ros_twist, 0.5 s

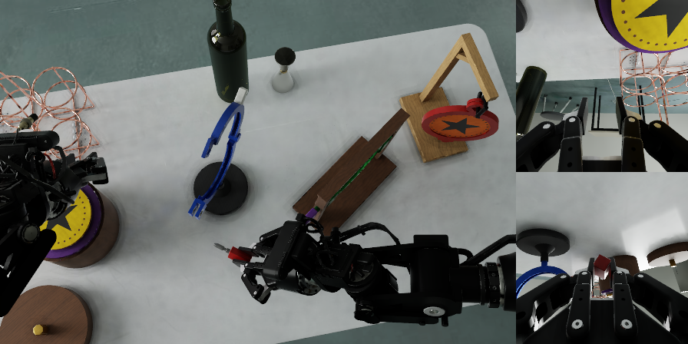R 326 42 112, 32 64 -70, -83 54 12, 21. L 511 286 202, 58 -11 -81, 12 99 -5, 35. Camera 202 34 1011, 29 -4 -96, -14 -99 0

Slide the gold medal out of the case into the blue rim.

right_twist: {linear: {x: 0.000, y: 0.000, z: 0.000}, angular: {x: 0.00, y: 0.00, z: 0.00}}
right_gripper: {position: 0.000}
left_twist: {linear: {x: 0.001, y: 0.095, z: -0.046}, angular: {x: 0.08, y: 0.06, z: 0.13}}
left_gripper: {position: 0.036}
